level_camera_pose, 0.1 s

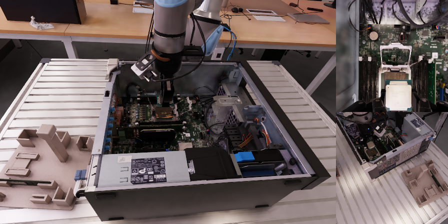R 17 398 439, -1 100 0, 10 0 -100, 44. Camera 474, 5 72 69, 100 -7 0
R504600360499600500510500400044

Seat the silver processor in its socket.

R505608360500600500510500400026
